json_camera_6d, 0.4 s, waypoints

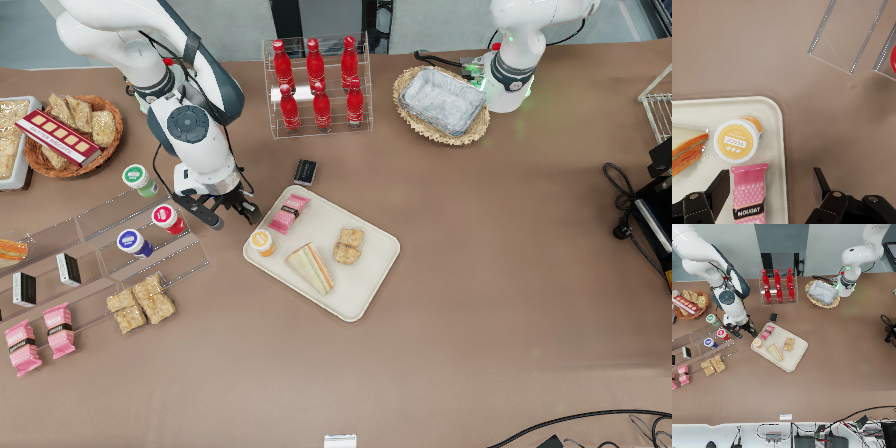R -233 -25 983, 3 40 91, -82 -51 25, 72. Camera 1051, -4 -38 -92
{"arm": {"position": [-0.233, -0.025, 0.983], "rotation": [-0.565, 0.761, -0.318, -0.824, -0.507, 0.252], "gripper": 0.072}}

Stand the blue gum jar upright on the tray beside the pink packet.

{"arm": {"position": [-0.408, -0.008, 0.920], "rotation": [-0.552, 0.782, -0.290, -0.833, -0.499, 0.239], "gripper": 0.080}}
